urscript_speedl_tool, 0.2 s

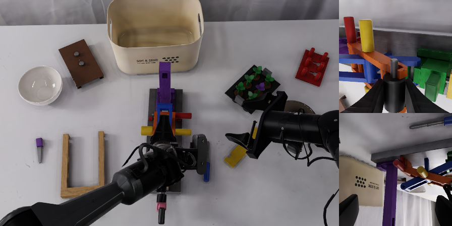R 162 818 394, -67 62 40, -49 4 -87, 84. L -14 865 347, -1 86 50, -4 50 -86, 22. Camera 968, 0 89 45, 100 0 0

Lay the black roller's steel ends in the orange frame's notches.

speedl(in_tool([0.000, 0.000, 0.000, 0.00, 0.00, 0.00]), a=5) # right
rq_move(39) # right
speedl(in_tool([0.000, 0.011, 0.009, 0.00, 0.00, 0.00]), a=5) # left
rq_move(212) # left
